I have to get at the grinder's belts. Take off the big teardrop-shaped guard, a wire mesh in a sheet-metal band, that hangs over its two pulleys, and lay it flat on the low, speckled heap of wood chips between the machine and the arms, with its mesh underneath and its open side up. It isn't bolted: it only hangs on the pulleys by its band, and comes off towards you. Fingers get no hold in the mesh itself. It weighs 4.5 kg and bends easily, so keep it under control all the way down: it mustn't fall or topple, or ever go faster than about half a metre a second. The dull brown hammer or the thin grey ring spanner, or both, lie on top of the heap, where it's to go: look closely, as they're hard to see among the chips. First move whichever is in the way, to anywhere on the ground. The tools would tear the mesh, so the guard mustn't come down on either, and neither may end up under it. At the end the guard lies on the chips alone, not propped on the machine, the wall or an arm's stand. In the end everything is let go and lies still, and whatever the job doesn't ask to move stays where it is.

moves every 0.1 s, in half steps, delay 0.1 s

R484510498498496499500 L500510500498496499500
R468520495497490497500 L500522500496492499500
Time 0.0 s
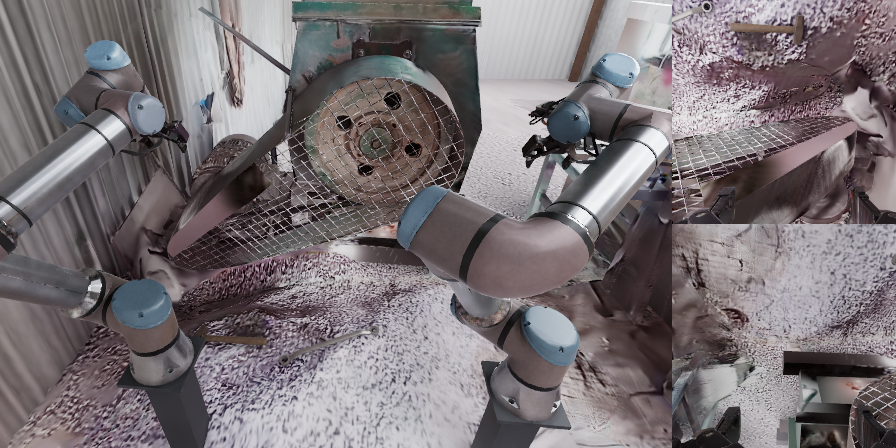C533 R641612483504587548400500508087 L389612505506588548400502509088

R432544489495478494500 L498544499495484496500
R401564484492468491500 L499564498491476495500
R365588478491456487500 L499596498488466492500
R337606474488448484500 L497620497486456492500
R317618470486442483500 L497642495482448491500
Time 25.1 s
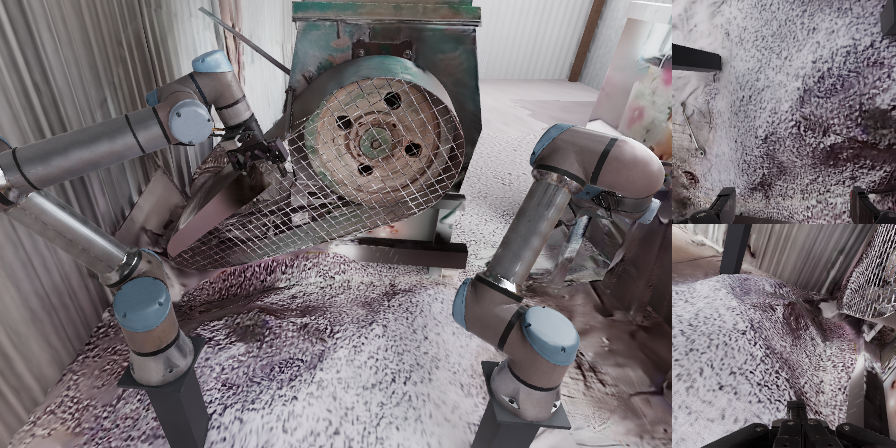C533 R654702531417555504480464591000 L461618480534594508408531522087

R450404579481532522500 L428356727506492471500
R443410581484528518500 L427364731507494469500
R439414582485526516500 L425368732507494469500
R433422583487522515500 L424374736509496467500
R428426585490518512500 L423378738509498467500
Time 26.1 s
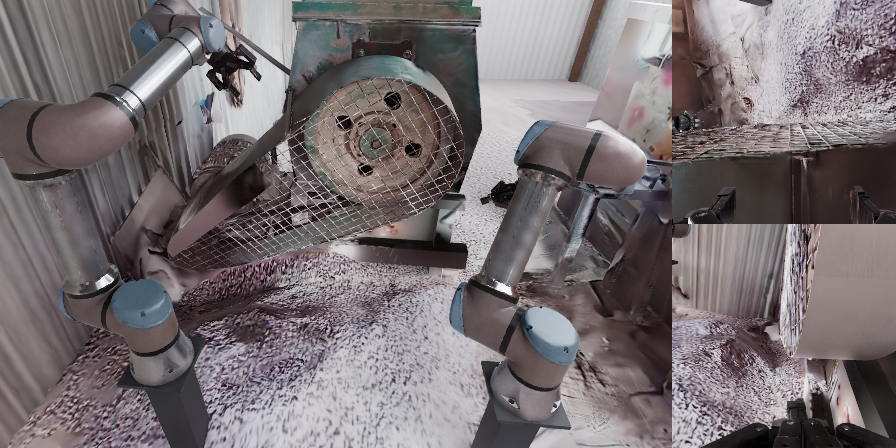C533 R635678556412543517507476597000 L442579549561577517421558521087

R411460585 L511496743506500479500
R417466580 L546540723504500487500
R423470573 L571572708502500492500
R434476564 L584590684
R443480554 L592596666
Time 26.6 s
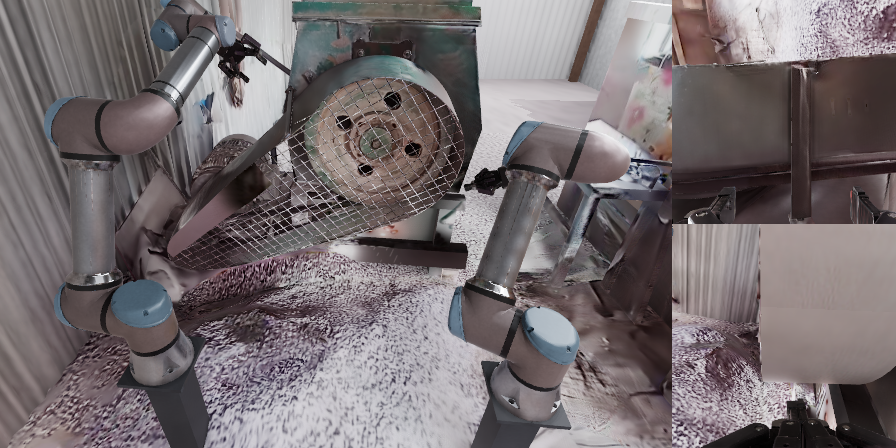C533 R623671568411543518508476597000 L444579585569570519428565523087

R454486543 L579584631
R465490534 L564570602
R477494522 L543548567
R485498515 L528530541
R491502508 L514518523
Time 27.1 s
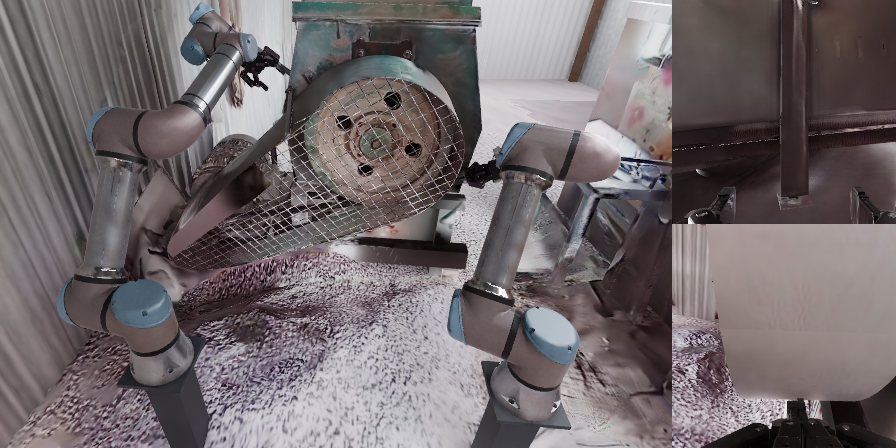C533 R616669574411543518508476597000 L455590603569569520428565523087

R494504505 L507510512
R497504503 L504506507
R499504502 L503504505
L501504502
hold
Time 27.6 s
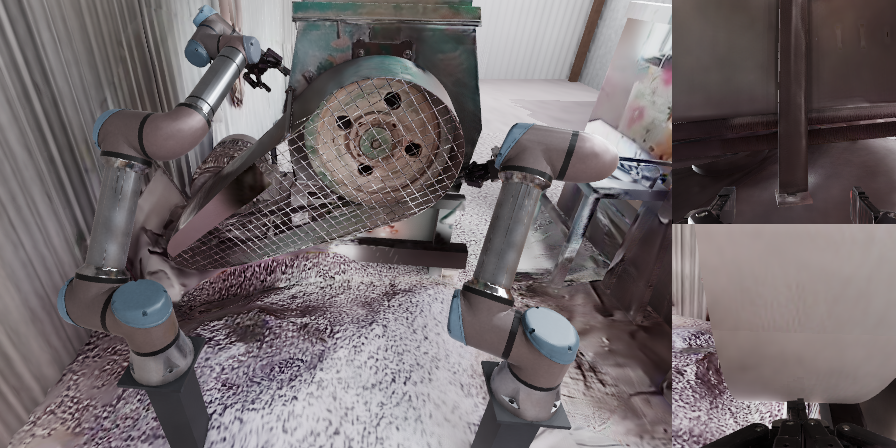C533 R615669575411543518508476597000 L456591605569569520428565523087

hold
hold
hold
R494496498 L510512501500500500475
R488494497 L520522504500500500475
R480492496 L539538509501500498475
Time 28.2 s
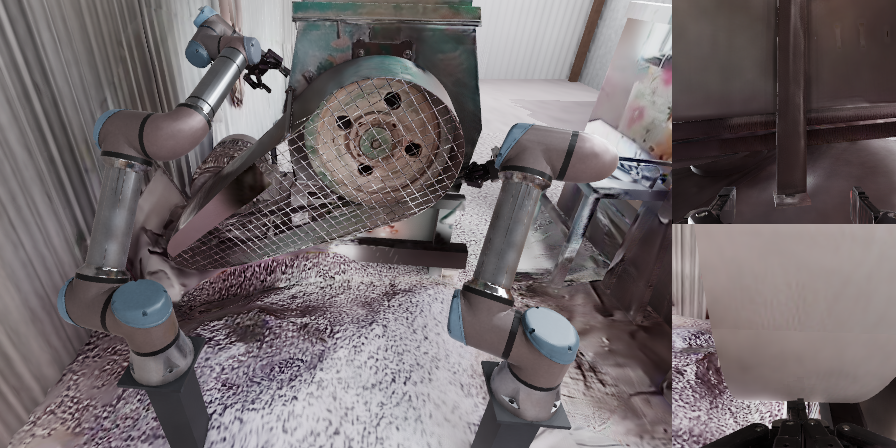C533 R615669575411543518508476597000 L457592606569570519428565523087

R471488498 L552552513
R465484498 L556554514502500499489
R463482498 L556552514
R463482498 L551546512
R465484498 L545540511
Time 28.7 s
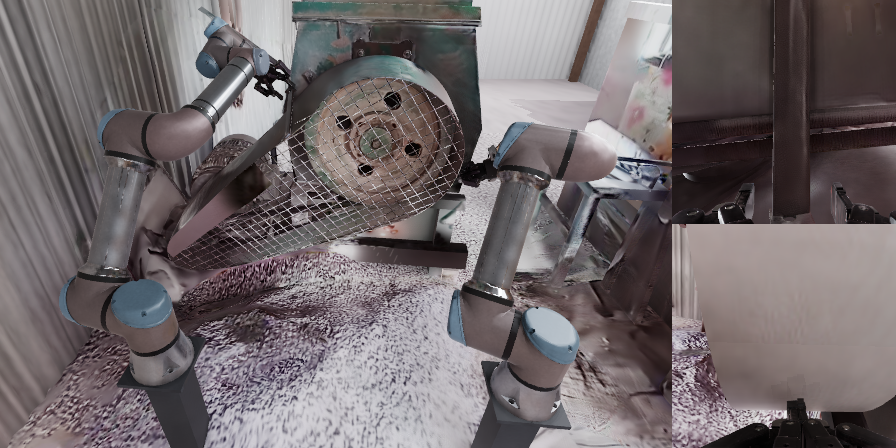C533 R612668574411543518508476597000 L464600608570569520428566523062

R473488499 L533530509
R482490499 L521522506
R490492499 L512512503500500500460
R494494498 L506506502500500500460
R496496499 L504504501500500500460
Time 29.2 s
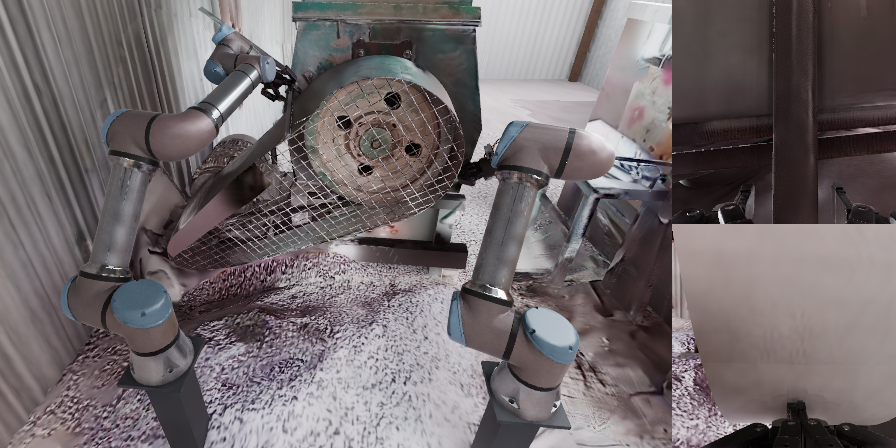C533 R608667574411543518508476597000 L468604609570569520428566524062

R496496499
R498496499 L502502501500500500460
L502498499500500500467
L502498499500500500467
L502498499500500500467
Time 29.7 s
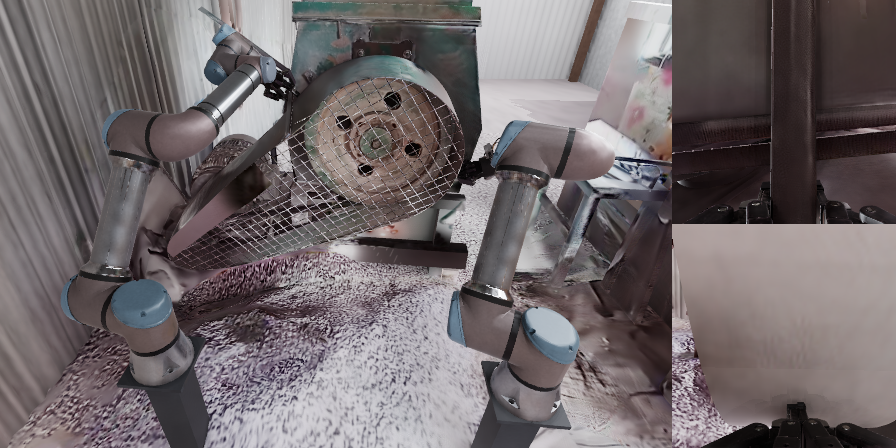C533 R608666574411543518508476597000 L468604609569569520428565523033

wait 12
R500500500 L502496499
R498500501 L502494499
R498498501 L500490500
R498498501 L500486500
R498496501 L501482498
R498496501 L502478499
R496496501 L502476499
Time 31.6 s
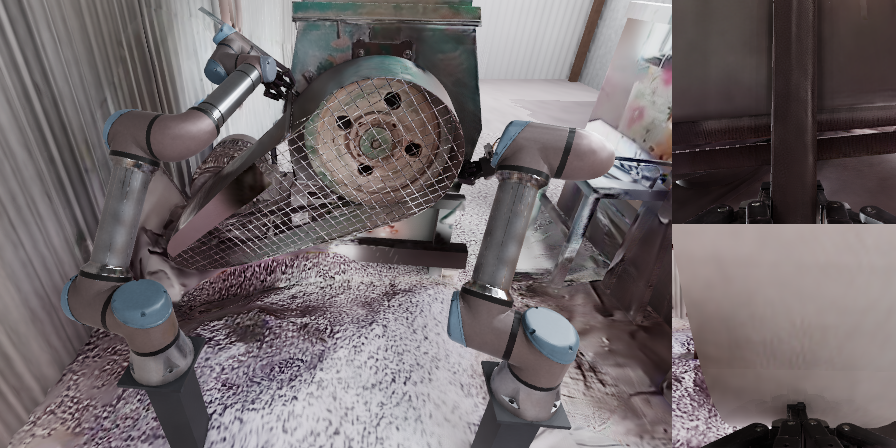C533 R608666574411543518508476597000 L468604609569570519428565522033

R496496501 L504476499
R496496501 L507472496
R496496501 L510470495
R498498499 L513466489504502499490
R498498499500498500500 L517462484506502502490
